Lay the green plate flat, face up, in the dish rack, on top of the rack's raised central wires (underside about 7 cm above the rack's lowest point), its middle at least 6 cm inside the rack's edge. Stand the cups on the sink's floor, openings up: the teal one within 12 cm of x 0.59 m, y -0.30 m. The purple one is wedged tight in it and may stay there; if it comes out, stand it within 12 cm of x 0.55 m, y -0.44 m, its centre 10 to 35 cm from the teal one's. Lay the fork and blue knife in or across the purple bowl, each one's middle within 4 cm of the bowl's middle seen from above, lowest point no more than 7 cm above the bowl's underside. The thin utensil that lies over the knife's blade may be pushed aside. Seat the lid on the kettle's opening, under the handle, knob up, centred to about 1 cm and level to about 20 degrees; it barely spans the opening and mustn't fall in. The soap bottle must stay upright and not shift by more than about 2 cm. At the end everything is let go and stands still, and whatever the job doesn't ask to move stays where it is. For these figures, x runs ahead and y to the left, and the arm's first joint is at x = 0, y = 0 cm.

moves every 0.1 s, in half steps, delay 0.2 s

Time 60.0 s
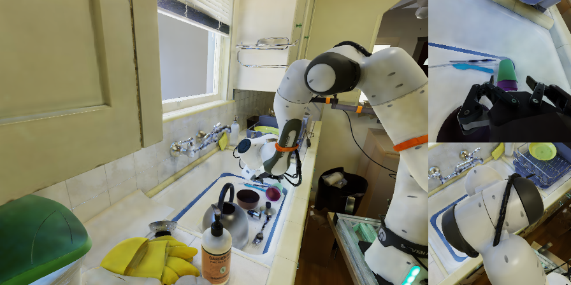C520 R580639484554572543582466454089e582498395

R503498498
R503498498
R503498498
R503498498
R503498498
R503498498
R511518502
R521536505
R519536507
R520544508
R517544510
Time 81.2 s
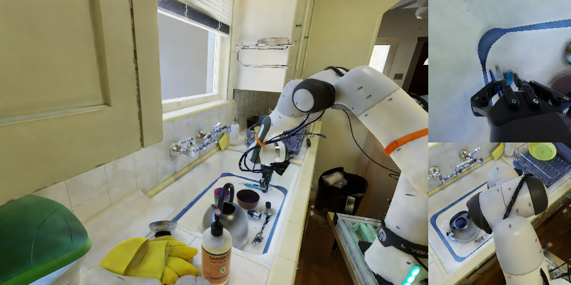C520 R576660498504600505444507418027e585514413

R499508498
R499508498
R499508498
R499508498
R499508498
R501508497
R501508497
R501508497500500500474
R501508497500500500474
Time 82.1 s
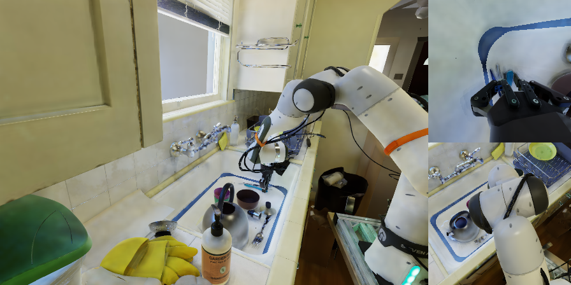C520 R576660498504600505444507418025e586514413

R501508497500500500477
R505502497499500498483
R505502497499500498483
R505502497499500498483
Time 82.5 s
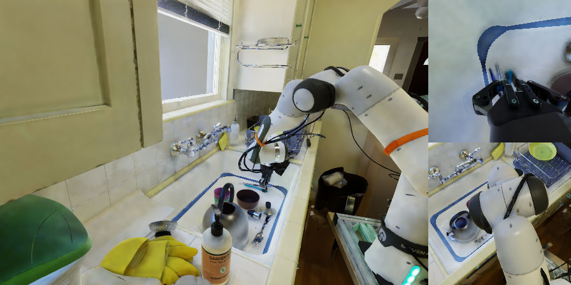C520 R575660498504600505444507418018e585513413

R505502497
R505502497
R505502497
R505502497
R504490495
R504476495
R493466478
R483456461
R472430447
R465406437
R464382435
R468368435
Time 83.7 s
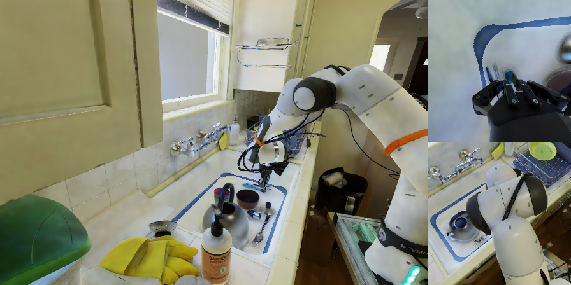C520 R571657495503600506445507417018e585510410

R484394443
R499424452496506498490
R512452463496506498490
R519470471495506496490
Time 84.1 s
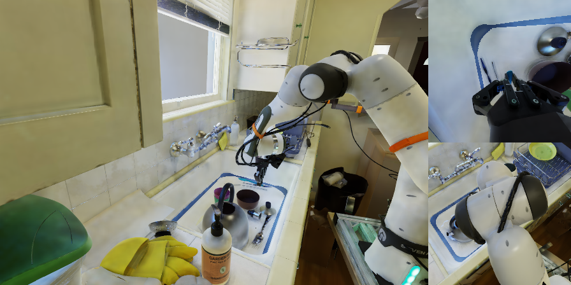C520 R565644491502600507446507416018e584503403

R518476476497504495490
R513476479498504497490
R507476481
R502480484
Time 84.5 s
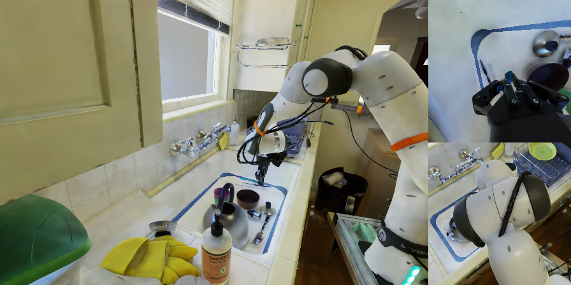C520 R567643489504600506445508417018e585500401

R501486490
R501494497
hold
R501504504
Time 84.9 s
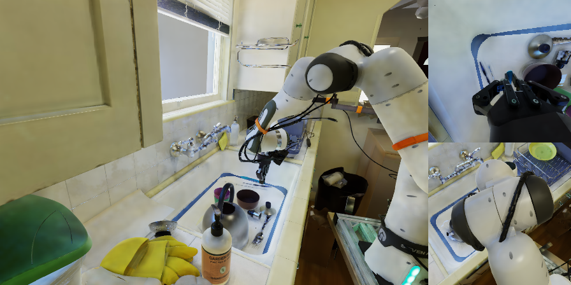C520 R567640487504600506444507418018e586497399

R501506504
R499506506
R499506506
R499506506
R499506506
R499506506
R499506506
R499504506
R497504507
R497502507
R496500505
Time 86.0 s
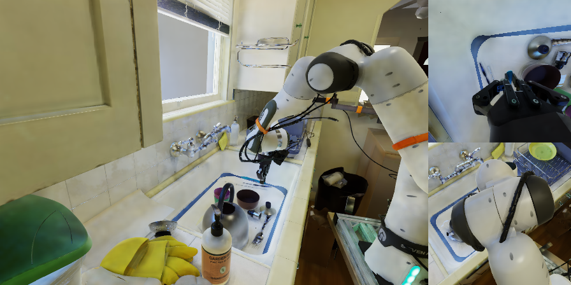C520 R568641486504600505444507418018e586497399

R498500504
hold
hold
hold
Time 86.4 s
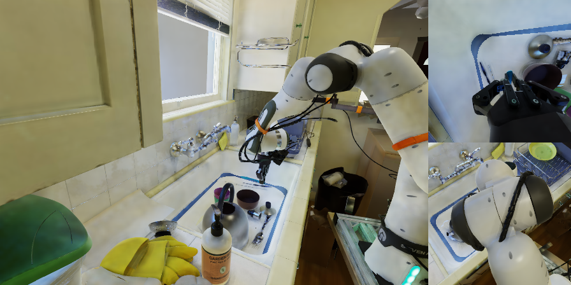C520 R567641487504600506444507417018e586498399

hold
R493496497500484500490
R487492494500468500490
R480486492498454501490
R476482490498448501490
R476478490499444503490
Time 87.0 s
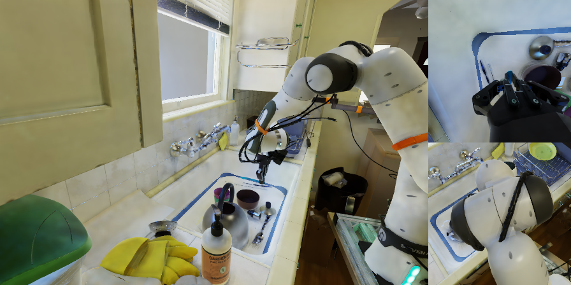C520 R566641487505600506456508411018e586498399

R477472487499444503490
R476470485499442506490
R476470482499442506490
R478474481499442506490
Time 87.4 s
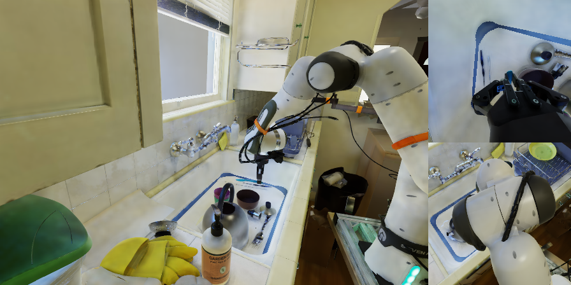C520 R562640486504600507478508403018e588497400

R481476479498442504490
R483480478499442503490
R482482476499442503490
R482486476499442503490
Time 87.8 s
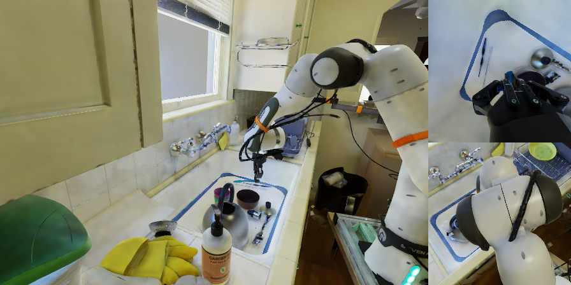C520 R558638486501600507508507401018e590495401

R482488476499442503490
R483490475499442503490
R483492478499442503490
R483494478499442503490
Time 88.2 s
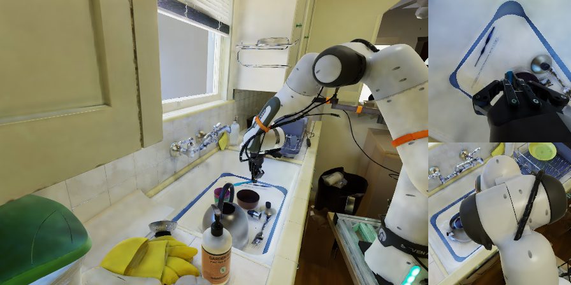C520 R555638484500600506532506405018e592495401

R483496478499442503490
R481496479499442503490
R481498482499442503490
R482506483499444503490
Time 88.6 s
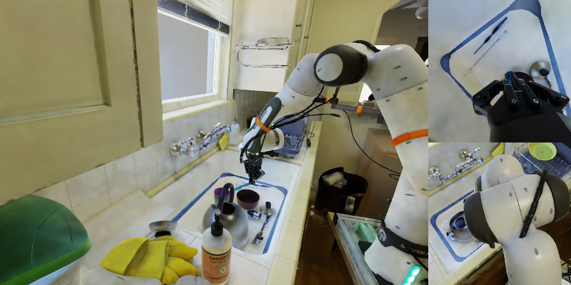C520 R552639482498600505556506418018e593495403

R483512485499450503490
R486514490499460503490
R491518494501474502490
R495522496501484502490
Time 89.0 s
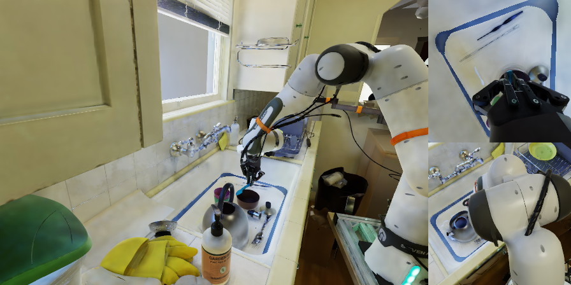C520 R550641480496600504575505434018e594496405

R497522499501490502490
R497524499501492502490
R496522501501494502490
R496520501501494502490
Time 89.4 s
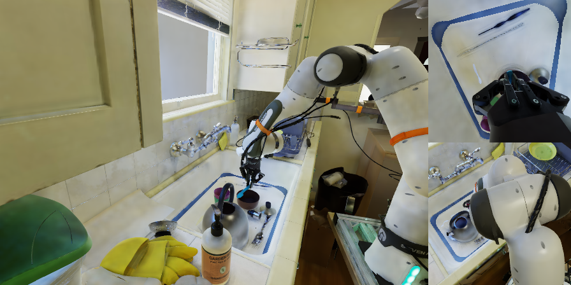C520 R550644480496600504577506437018e594497406

R496514501499494503490
R496508501499494503490
R497504502
hold
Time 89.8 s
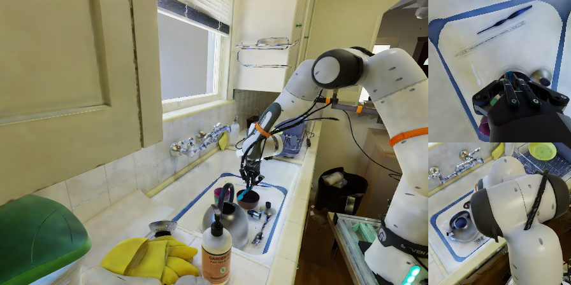C520 R550646480496600504578506437018e594498407

hold
R496500498
hold
hold
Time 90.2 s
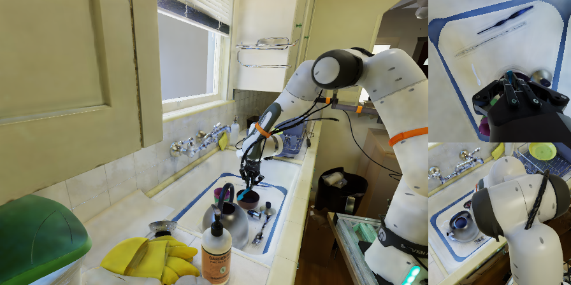C520 R549646480495600504579506438018e594499407

hold
hold
hold
R502500499500500500519
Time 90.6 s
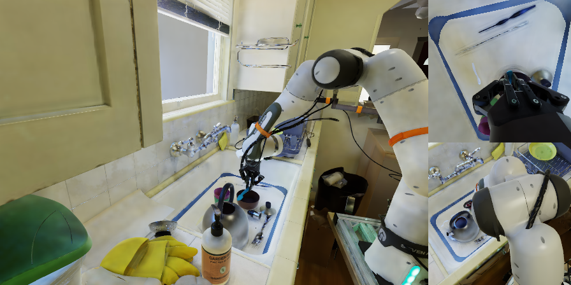C520 R549646480495600504579506439018e594499408

R502500499500500500519
R502500499500502500519
R501500497500502500511
hold
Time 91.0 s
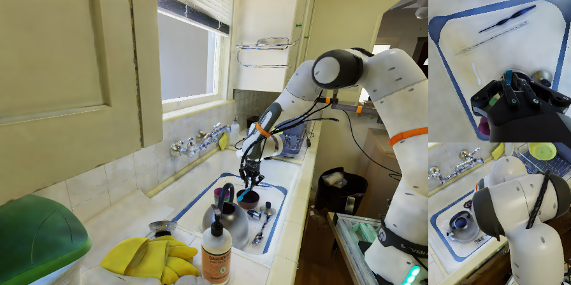C520 R549646480495600504579506439034e594499408

hold
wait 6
R499460496500504500500
R498420494501508497500
R501410480498524494500
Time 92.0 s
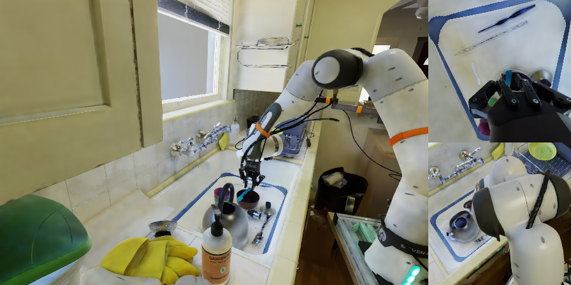C520 R549646480495600504579507439037e594498407

R506410462497536488500
R510430447494546484500
R511450442495550482500
R514464442495552482500
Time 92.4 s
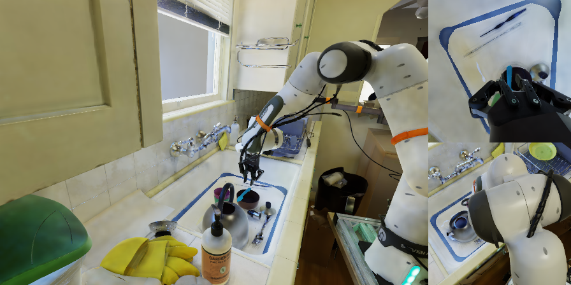C520 R547636478497600504569505427037e594493402

R518470447497552481500
R519470449497552481500
R520468451497554481500
R518466452497554481500
